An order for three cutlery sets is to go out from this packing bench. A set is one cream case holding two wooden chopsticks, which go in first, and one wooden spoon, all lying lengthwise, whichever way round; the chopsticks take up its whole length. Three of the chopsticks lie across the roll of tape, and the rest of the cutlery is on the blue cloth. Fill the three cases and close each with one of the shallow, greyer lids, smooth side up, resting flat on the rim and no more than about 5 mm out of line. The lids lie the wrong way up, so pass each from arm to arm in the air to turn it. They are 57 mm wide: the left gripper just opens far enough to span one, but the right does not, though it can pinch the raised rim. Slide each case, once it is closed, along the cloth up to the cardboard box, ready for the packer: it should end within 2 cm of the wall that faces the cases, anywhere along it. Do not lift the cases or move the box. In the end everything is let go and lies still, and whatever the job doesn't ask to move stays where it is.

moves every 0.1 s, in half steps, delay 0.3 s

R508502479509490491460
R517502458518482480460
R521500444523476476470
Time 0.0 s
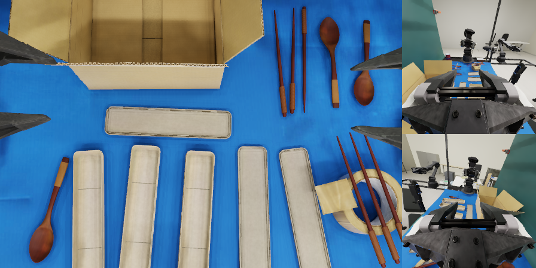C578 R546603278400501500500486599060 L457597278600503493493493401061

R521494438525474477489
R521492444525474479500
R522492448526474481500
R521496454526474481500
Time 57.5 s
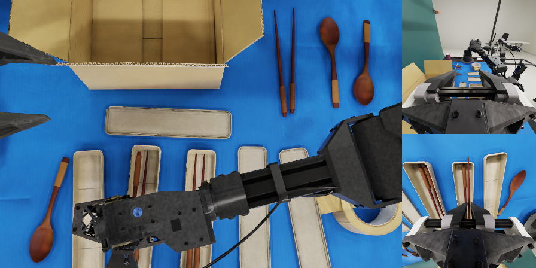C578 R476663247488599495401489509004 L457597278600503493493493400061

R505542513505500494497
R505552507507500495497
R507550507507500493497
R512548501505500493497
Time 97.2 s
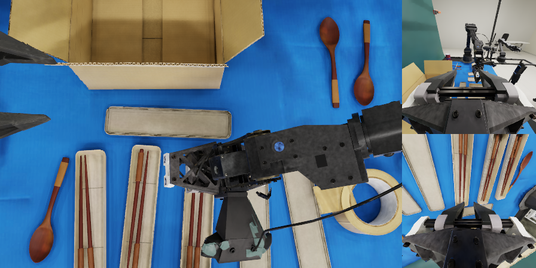C578 R506653267467594497406467498021 L457597278600503493493493400061

R577512535501500490500
R586510542503500488500
R563510533503500490500
R564510536501500490500
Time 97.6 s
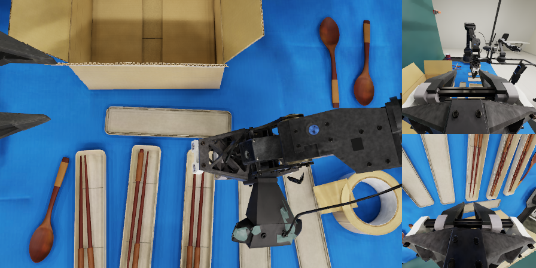C578 R516652271470595497405470499021 L457597278600503493493493400061

R576514539501500490500
R587512546501502488500
R564514536501502490500
R562516539501502488500
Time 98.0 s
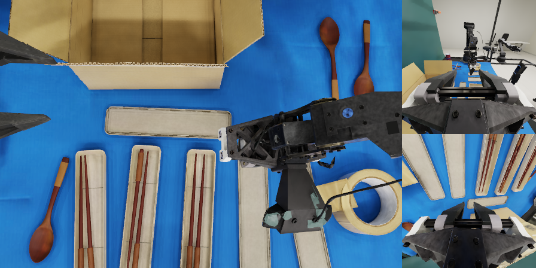C578 R526651276472596498404472498021 L457597278600503493493493400061

R569516548501502488500
R580516558502502486500
R561518543501502488500
R557518545501502488500
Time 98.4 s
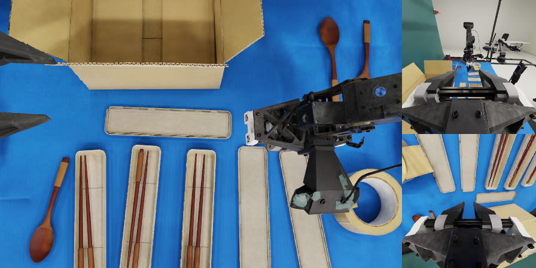C578 R536651283475597499403475498021 L457597278600503493493493400061

R560518553502500486500
R569520566500502484500
R555520549499502488500
R553520548499502488500
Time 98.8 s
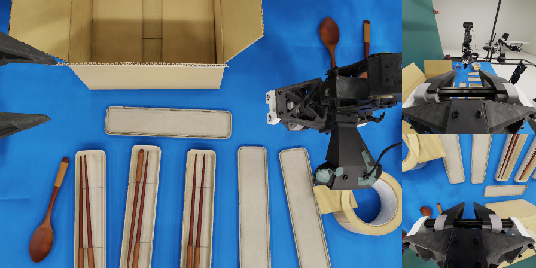C578 R544650291478597500403478498021 L457597278600503493493493400061

R559520551500500486500
R567520566500502484500
R553520546498502486500
R553520544497502488500
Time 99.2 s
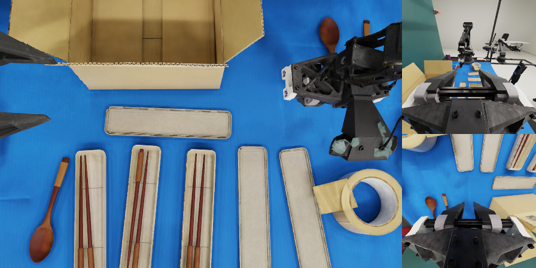C578 R550650300481598501402481498021 L457597278600503493493493400061

R557520549498500486500
R564520556498502486500
R555520545497502488500
R547530530497502488500
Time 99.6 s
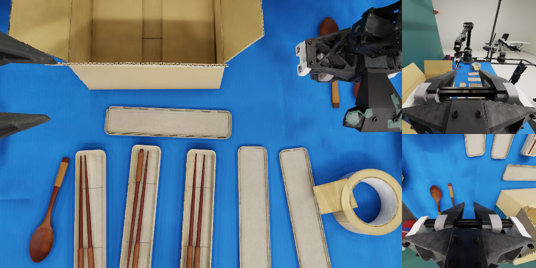C578 R557650310484599503401484499021 L457597278600503493493493400061

R540538521495500487500
R536540518495500489500
R534540516495500489500
R533538512495500489500
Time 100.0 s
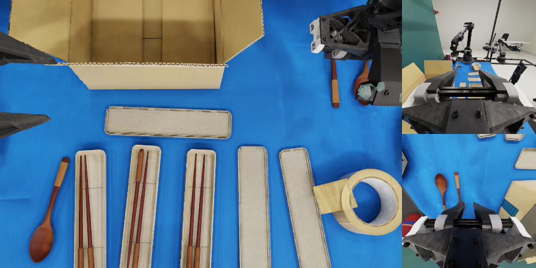C578 R562650317486599504401486500021 L457597278600503493493493400061

R530536505495500489500
R528536505495500489500
R530534505495498489500
R530534503493498489500
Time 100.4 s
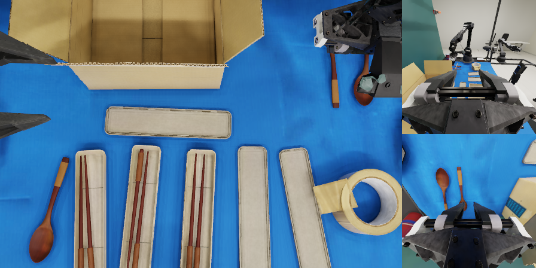C578 R564653321487599504401487501021 L457597278600503493493493400061

R530532501493500489500
R525530497493500489500
R521526492495498491500
R521526492495498491500
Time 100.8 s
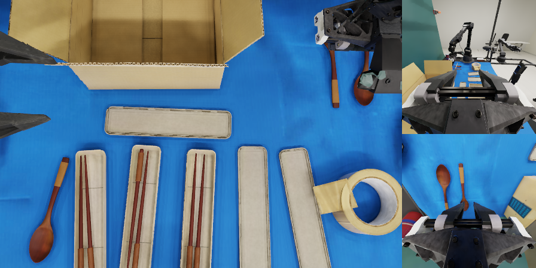C578 R566654323488599504401488501021 L457597278600503493493493400061

R519524492495498491500
R521524492495498491500
R517518494495500493500
R511510495
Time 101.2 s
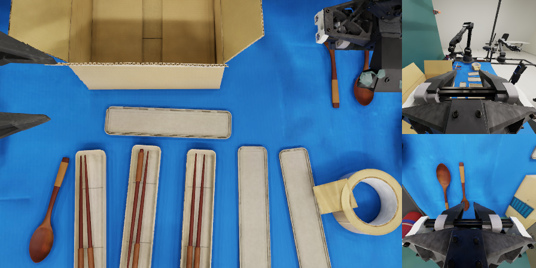C578 R566655323489599504401489500021 L457597278600503493493493400061

R504506496
R502502496
R502502500
R502500500
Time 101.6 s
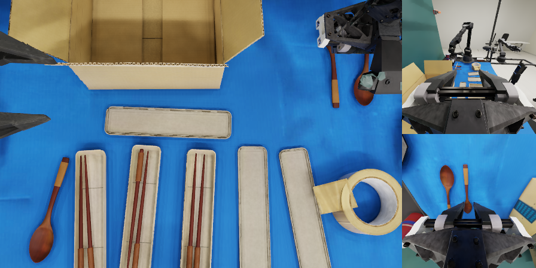C578 R568657322492600502400492501021 L457597278600503493493493400061

hold
hold
hold
R502528498497498494500
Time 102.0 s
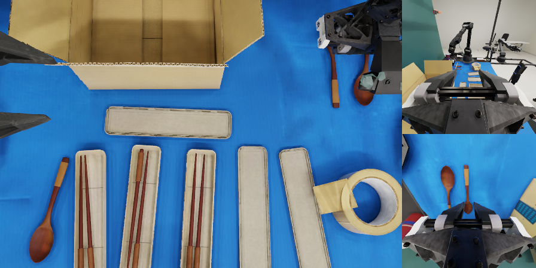C578 R569658322492600502400492501021 L457597278600503493493493400061

R504558498491498489500
R502556498493498489500
R502544498495500493500
R500532500496500496500
R500530500496500496500
R500520500
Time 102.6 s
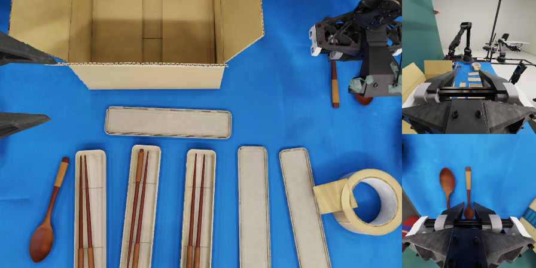C578 R569666322498600497400498500021 L457597278600503493493493400061

R498508504
R496500504
R496498502
R496498504502500500479
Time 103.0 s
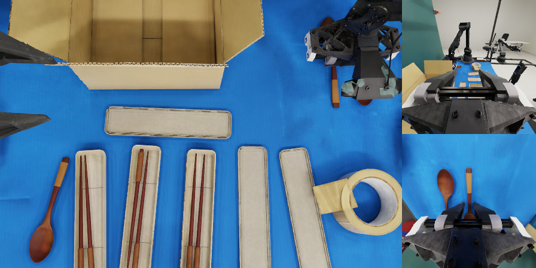C578 R570670322501600495400501500021 L457597278600503493493493400061

R496498504502500502479
R496498504502500502492
R498498502502500500495
R498498502502500500495
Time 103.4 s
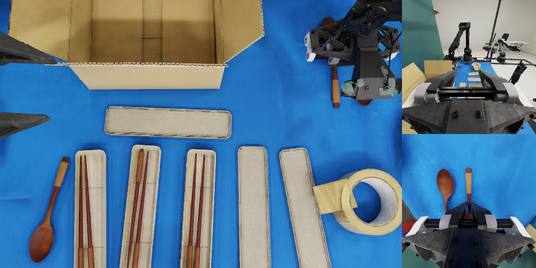C578 R570670322501600495400501500006 L457597278600503493493493400061

R498498502502500500495
hold
hold
R496452500
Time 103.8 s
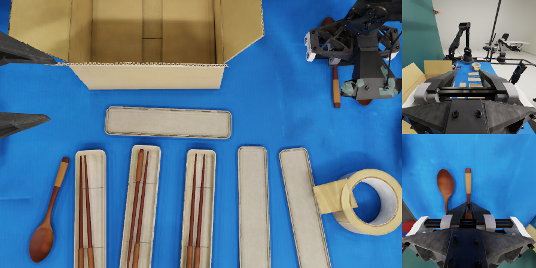C578 R570670322501600495400501500006 L457597278600503493493493400061

R496408498
R479410473
R466440448500500502495
R457462435
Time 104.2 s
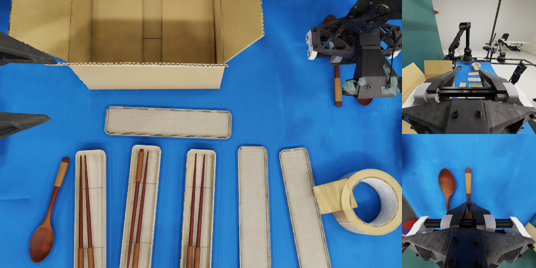C578 R570664322501600496400501501006 L457597278600503493493493400061

R455474432500498504495
R454484430
R452488428499502506495
R466492450
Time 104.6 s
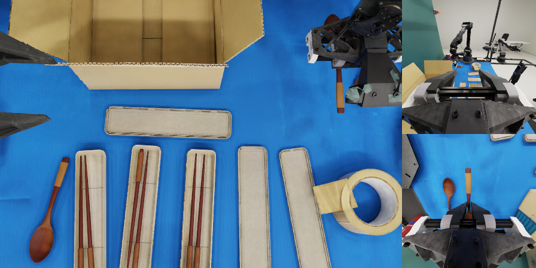C578 R564656313501600496400501501006 L457597278600503493493493400061

R466492450
R460492443
R452494428
R464496448
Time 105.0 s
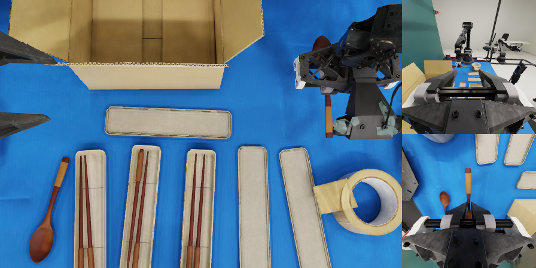C578 R559655303499600497400499503006 L457597278600503493493493400061

R463496451500500502495
R454496448
R443496433498502504495
R459496451
